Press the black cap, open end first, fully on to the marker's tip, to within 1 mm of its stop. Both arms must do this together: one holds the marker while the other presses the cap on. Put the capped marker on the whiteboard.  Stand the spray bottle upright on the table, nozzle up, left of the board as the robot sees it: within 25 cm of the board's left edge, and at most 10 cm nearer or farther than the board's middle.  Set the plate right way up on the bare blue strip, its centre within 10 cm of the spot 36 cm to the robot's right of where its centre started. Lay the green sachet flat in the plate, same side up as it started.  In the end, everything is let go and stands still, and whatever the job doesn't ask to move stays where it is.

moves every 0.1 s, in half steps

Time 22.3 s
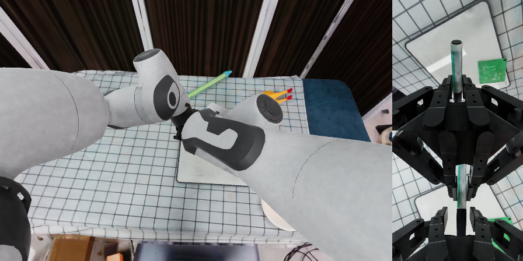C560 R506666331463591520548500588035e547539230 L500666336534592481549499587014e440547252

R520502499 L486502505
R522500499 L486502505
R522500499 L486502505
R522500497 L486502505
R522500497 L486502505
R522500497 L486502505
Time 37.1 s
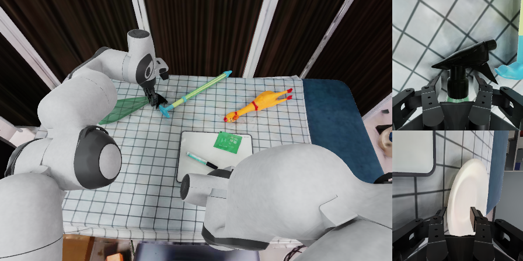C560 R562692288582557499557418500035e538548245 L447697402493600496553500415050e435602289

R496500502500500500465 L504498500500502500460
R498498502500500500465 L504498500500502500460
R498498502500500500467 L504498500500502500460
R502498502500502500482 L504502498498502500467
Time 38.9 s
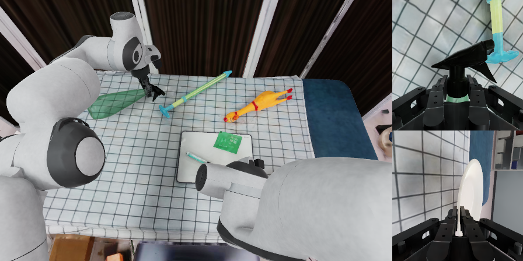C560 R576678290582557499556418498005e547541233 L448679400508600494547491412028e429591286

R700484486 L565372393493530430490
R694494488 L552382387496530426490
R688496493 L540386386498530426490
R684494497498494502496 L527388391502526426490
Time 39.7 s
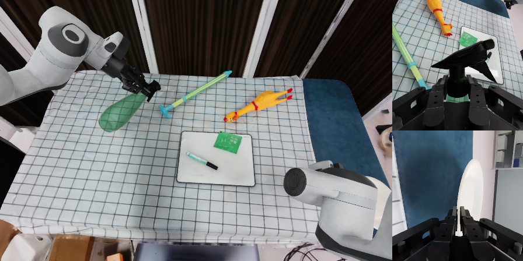C560 R629678287581559499559419496005e564540232 L459645371572568483503472404028e404567268

R545590520494494496496 L476400413516516423490
R523592521496496494496 L466410418518512423490
R513584521496496494496 L458416422520508423490
R513558521498494494496 L452428424522504421490
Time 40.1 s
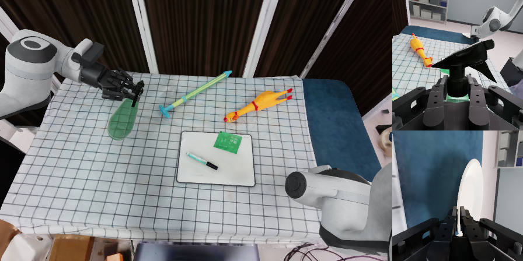C560 R632688286581559497559419497005e565545242 L453633357590538479486480403028e393565259

R511536523498494494496 L446436429522502419490
R511518521500494496496 L447462439522498421490
R509510522500494496496 L447486449520496423490
R509510520500494496496 L465520474515494441490
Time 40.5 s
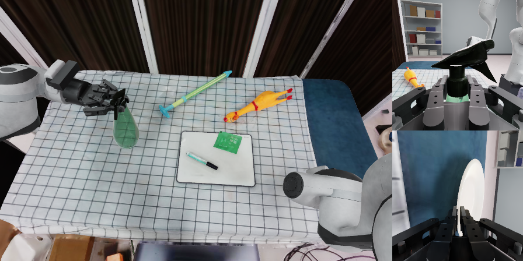C560 R632690287581559497559419498005e565547245 L445629345597509479479495402028e383568253

R509510518500494496496 L480542495510494459490
R509510518500494496496 L493540512507492474490
R509510518500494496496 L497532518505494484490
R509510518500494496496 L495516520506494492490
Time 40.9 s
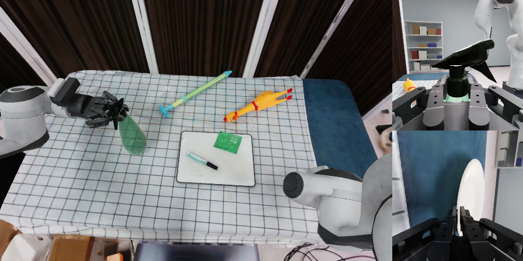C560 R632690287581559497559419498005e565547246 L445636342598496479479498402028e377576254

R509510518500494496496 L493508522506494496490
R509510516498494496496 L491502522506494498490
R507512512 L491502524506494498490
R504510508 L491502524506494498490
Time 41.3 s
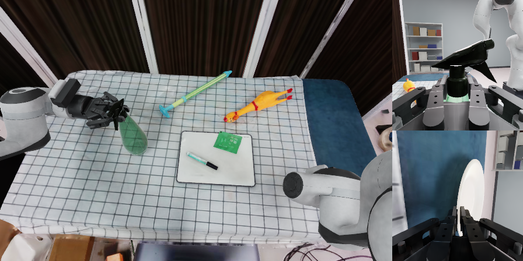C560 R633691289582558499558418499004e565547247 L445636342598495479479498402028e376577254

R502508504 L491502524506494498490
R500506502 L491502524506494498490
R500504502 L491502524506494498490
R500504502 L491500522504496498490
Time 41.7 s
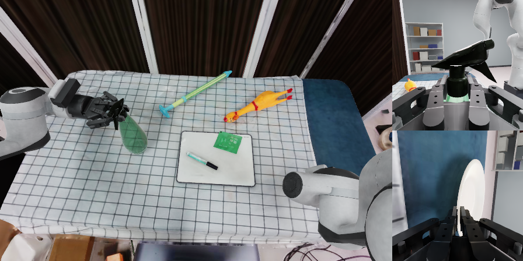C560 R633691289582558499558418499004e565548247 L444636343598496480480500402028e376577254

R500504502 L493500520
R500504502 L497500514
R500504502 L498500510
R500504502 L500498508
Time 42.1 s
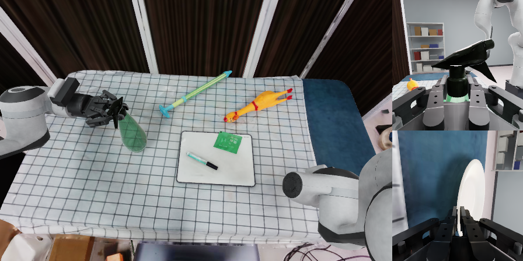C560 R633691289582558499558418499004e565548248 L444637344598496481481501402028e376578254

L498498508
L498498508
L498498508
L498498506
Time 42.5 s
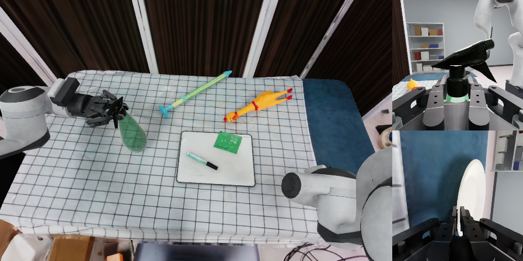C560 R633691289582557499557418500005e565548248 L444637344598496481481501402028e376578254

L498498506
L500498506
L500498506
L500498504
L498498504
L498498504
L498496504
R500500498500500502531 L498496504500498498514
R500500498500500502531 L498496504500498498513
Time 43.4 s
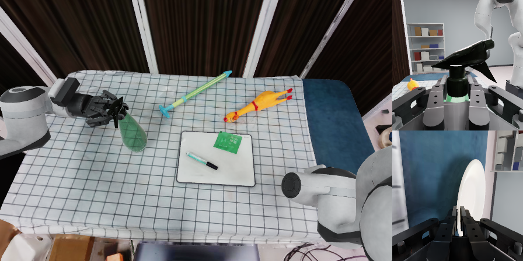C560 R633692289582557499557418500011e564548248 L444637345598496481481501402031e376578255

R500500498500500502530 L500496504500498498513
R502498498502502500518 L500496504500498498507
R504496496502502498506 L500496504
R504496496 L500498504
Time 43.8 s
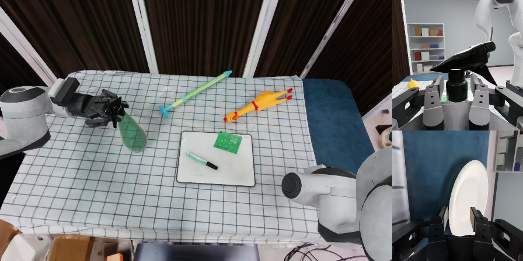C560 R633692289582558500558418500035e565548248 L444637345598496481481501402041e376578255

R504496496 L500498504
R504496496
R504494496
R504494498
R502494498
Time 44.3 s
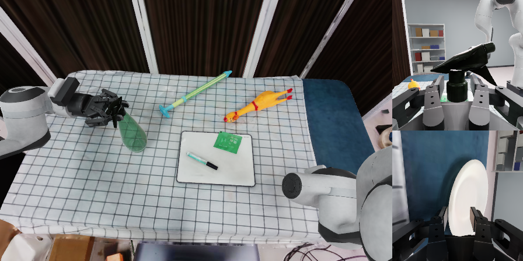C560 R633692289582558499558418499035e564549249 L444636345598495482482501402041e376578255

R502496498
R480494499 L500506502
R458494498 L500510504
R440472499 L500510504
R426448494 L500508504
R410416500508512506500 L500506502
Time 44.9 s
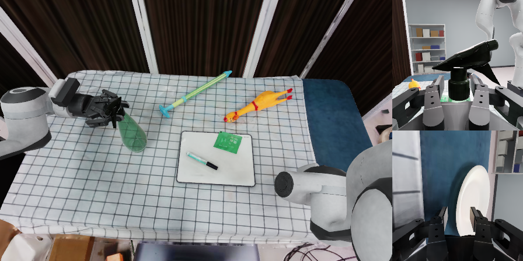C560 R628692291582557501557418499035e562548249 L444637345598495482482501402041e376579255

R396384511519518513500
R372394536535534526500
R354412553550546536500
R341440564556556541500
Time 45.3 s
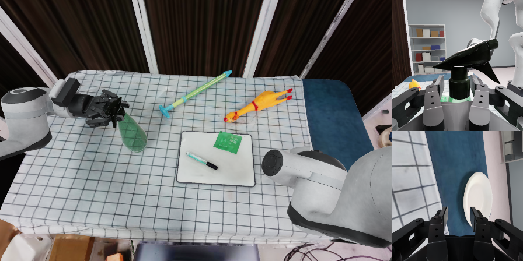C560 R609681301574567499564428473035e559541237 L444637346598495482482501402041e376579255

R337466574558562545500
R338480582556568545500
R340486588554572545500
R342488592548576546500
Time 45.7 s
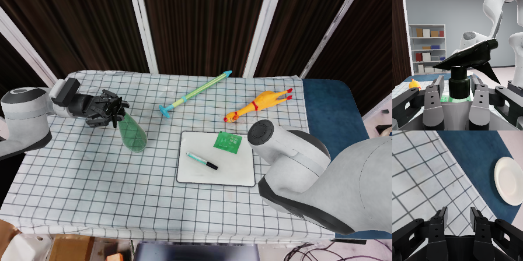C560 R584677314557582500561458433035e556540234 L444638346598495482482501402041e376579255

R341492596544580548500
R341498598538582548500
R341502602534584546500
R341504604528586547500
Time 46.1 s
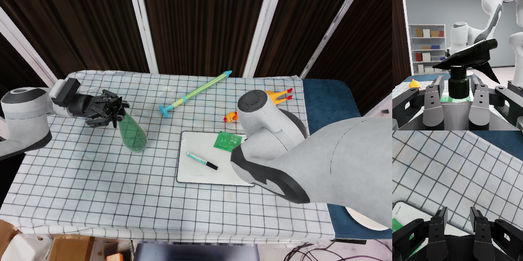C560 R561676328535594500533488406035e552542238 L444638346598495482482501402041e376579255

R339504604522586547500
R339502606518586547500
R337500608514588547500
R358522593508576542500
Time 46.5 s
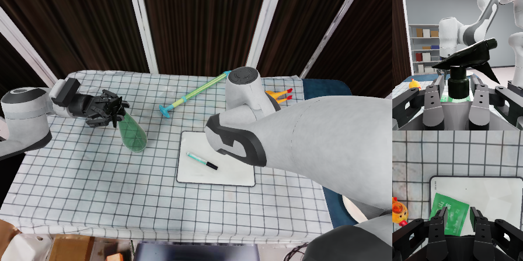C560 R538677343513599501490502401035e547548247 L444638346598495482482501402041e376579255

R380546578504564536500e486558575
R422564550499540524500e493554566
R455570528499522518500
R479546515499510512500
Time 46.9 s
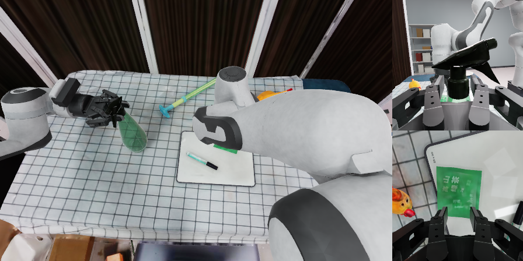C560 R527687350505600500470501405035e545555256 L444638346598495482482501402041e376579255

R486518509499506512500
R486492507500504510500
R482478507500502510500
R482474503500502510500
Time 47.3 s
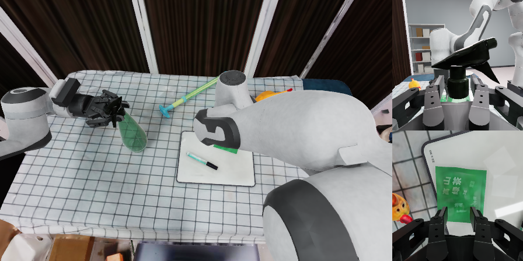C560 R528690352504600500469501405035e544558259 L444638345598495482482501402041e376579255

R482476501500502510500
R484478499500502510500
R484480497500502510500
R484480497500502510500
R484480497500502510500
R484480497500502510500
R484480497500502510500
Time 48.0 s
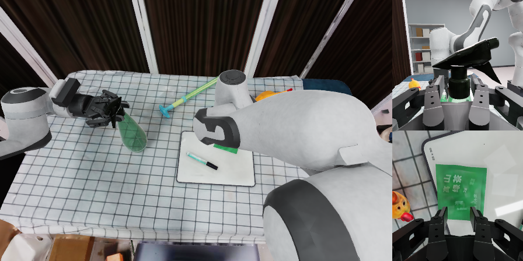C560 R526690352503600500468501405035e545558259 L444638345598495482482501402041e376579255

R488480497500500508500
R494480496
R500482496
R502486494
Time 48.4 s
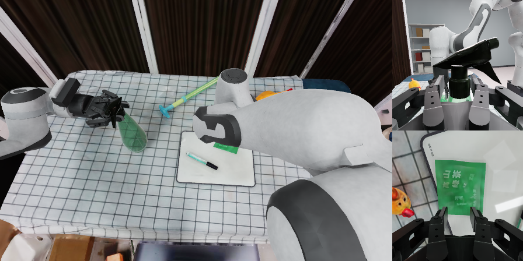C560 R525688352501600501467501406035e545557258 L444638345598495482482501402041e376579255

R502490494
R502492492
R502494492
R500494490
R500494490
R502494490
R502494492
R502494492
R502494492
R502494492
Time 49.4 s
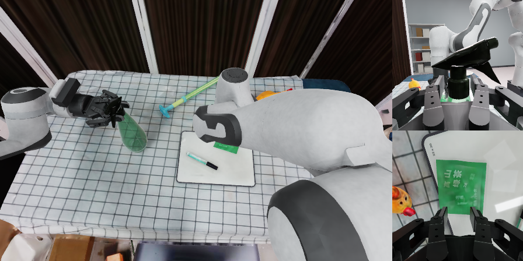C560 R525688353500600501467501405035e545557258 L444638345598495482482501402041e376579255

R502494492
R502494492
R502496490
R502498490
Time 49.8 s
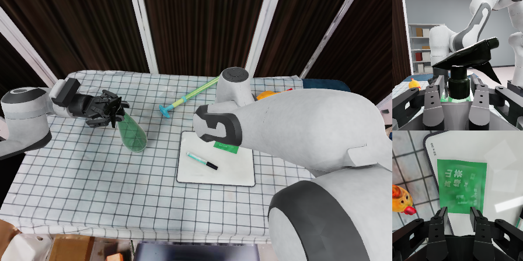C560 R525687353500600501468501405035e546557258 L444638345598495482482501402041e376579255

R502498490
R502500492
R502500492
R502500492
R502500492
R502500492
R502500494
R502500494
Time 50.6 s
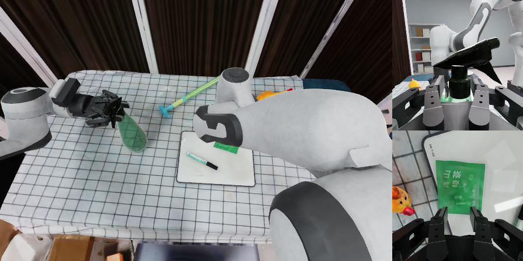C560 R525687352500600501468501405035e546557258 L444638345598495482482501402041e376579255

R500500496
hold
hold
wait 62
R500508500500500500540 L500500500500500500494
